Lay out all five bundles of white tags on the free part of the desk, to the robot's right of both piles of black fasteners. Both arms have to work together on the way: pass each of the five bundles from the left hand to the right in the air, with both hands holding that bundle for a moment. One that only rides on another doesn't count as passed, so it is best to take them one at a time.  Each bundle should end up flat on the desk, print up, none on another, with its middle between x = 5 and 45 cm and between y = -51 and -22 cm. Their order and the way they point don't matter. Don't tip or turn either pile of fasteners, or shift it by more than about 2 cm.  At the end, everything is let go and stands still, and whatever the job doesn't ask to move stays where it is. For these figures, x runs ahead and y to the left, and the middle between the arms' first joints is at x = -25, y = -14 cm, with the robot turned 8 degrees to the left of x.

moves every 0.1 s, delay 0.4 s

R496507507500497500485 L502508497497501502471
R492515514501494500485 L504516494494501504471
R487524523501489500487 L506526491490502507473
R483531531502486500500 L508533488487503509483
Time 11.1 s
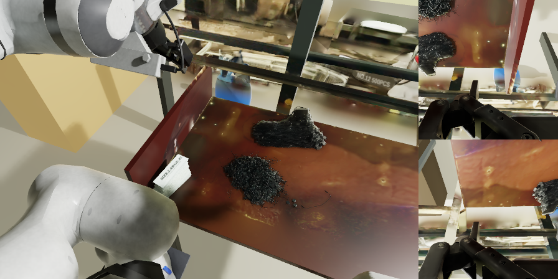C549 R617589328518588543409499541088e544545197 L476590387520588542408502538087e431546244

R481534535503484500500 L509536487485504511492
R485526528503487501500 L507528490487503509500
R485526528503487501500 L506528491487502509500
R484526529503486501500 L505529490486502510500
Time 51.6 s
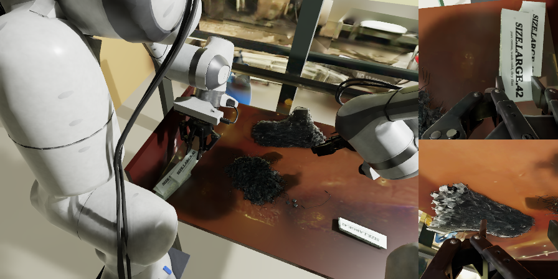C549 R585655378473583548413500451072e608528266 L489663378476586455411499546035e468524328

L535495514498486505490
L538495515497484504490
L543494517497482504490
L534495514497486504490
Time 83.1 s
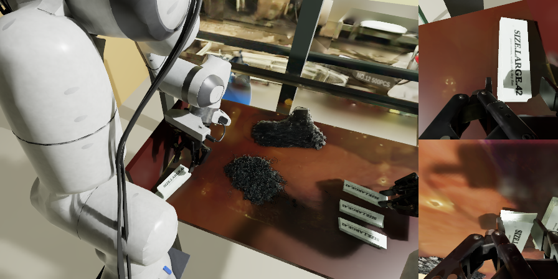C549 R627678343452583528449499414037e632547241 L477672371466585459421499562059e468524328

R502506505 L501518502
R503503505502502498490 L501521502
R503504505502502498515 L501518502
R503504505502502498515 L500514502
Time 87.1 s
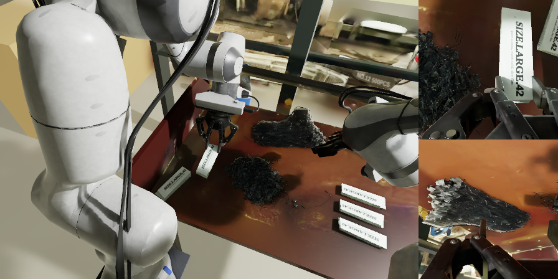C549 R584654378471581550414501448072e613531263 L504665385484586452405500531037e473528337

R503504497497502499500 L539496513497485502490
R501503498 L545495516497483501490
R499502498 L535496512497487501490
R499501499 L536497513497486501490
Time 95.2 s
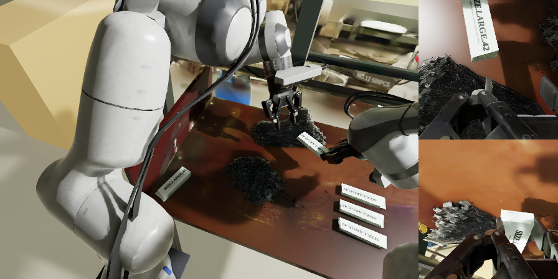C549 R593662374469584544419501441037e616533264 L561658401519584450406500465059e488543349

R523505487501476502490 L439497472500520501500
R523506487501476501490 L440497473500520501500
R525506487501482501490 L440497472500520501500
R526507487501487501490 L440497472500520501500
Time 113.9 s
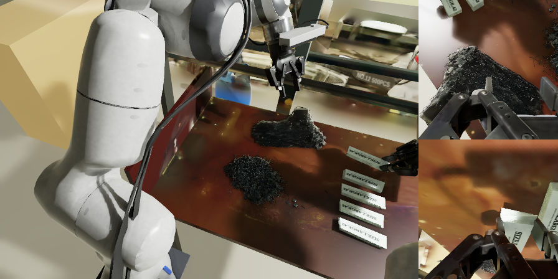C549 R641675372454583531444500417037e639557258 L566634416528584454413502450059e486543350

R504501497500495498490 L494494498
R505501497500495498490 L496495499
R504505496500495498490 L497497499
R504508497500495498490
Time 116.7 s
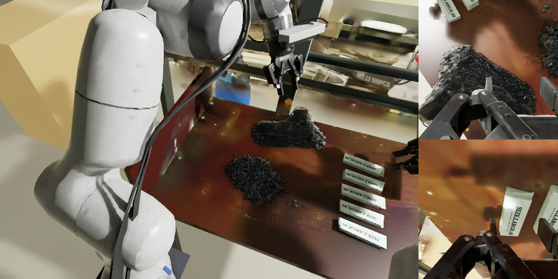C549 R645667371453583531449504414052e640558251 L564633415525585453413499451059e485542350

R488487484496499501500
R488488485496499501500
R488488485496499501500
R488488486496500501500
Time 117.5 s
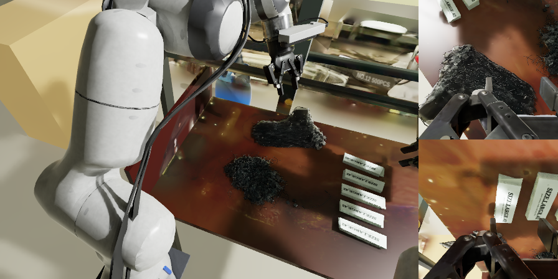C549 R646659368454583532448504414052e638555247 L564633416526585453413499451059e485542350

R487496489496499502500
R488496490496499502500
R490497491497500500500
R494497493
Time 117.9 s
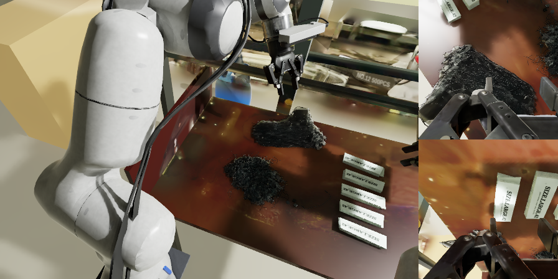C549 R645658368454583532448504415052e637553246 L565633416526585454413499451059e485542350

R498498495
R501499498
hold
R501501502
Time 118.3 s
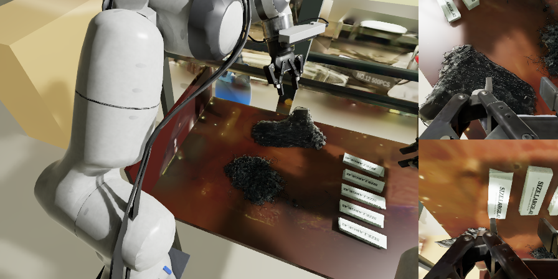C549 R642657366452583529448500414052e636551246 L564633416526585453413499451059e485542350

R501501503
R500501503
R500501503
R500501503
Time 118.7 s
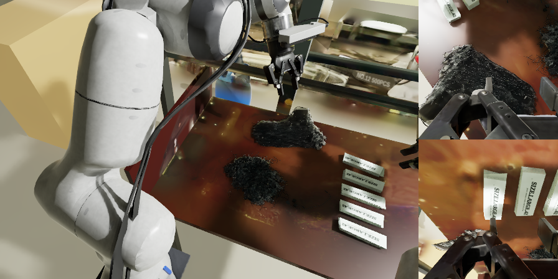C549 R642657364453584528448500414052e634549247 L564633416526585453413499451059e485542350

R500501503
R500501503
R500501503
R500501503
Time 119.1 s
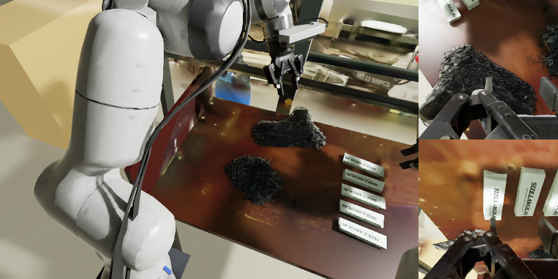C549 R642657364453584528449500414052e634549247 L564633416526585453413499451059e485542350

R500501502
hold
hold
hold
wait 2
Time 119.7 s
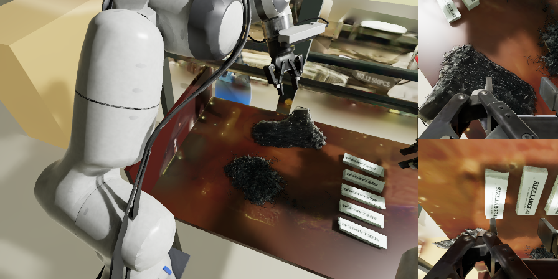C549 R642657365453583529448501414052e635550246 L564633416526585453413499451059e485542350

hold
hold
hold
hold
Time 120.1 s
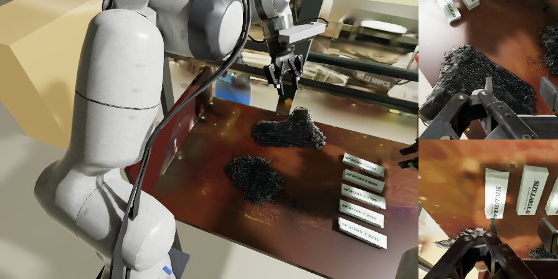C549 R642657365453583529448501415052e635550246 L565633416526585453413499451059e485542350

hold
hold
hold
hold
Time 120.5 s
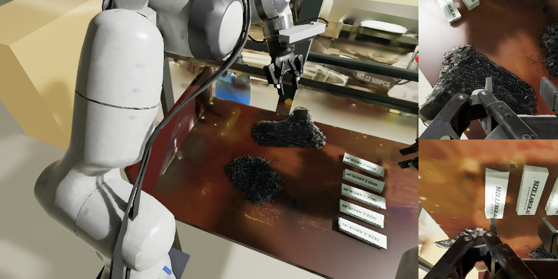C549 R642657365453583529448501415052e635550246 L565633416526585453413499451059e485542350

hold
hold
hold
hold
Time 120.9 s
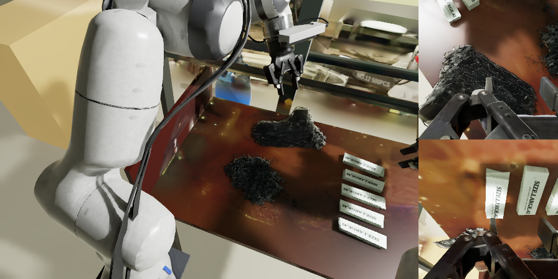C549 R642657365453583530448501415052e635550246 L565633416526585453413499451059e485542350

done
